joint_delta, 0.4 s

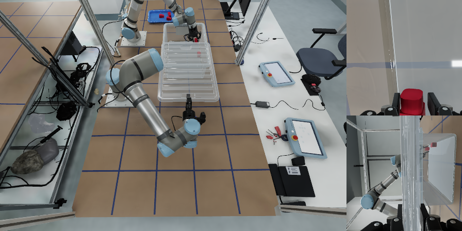R joints 37 -45 66 -21 -52 -90, 511 -561 231, 2 100 0, 0 0 -100, 23. L joints -87 -120 -110 -23 92 96, 648 280 26, 30 5 -95, -95 7 -29, 41. Camera 424 -1124 1007, -1 48 -87, 100 0 -1

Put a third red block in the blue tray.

R500500500500500500477 L499499508481501499460
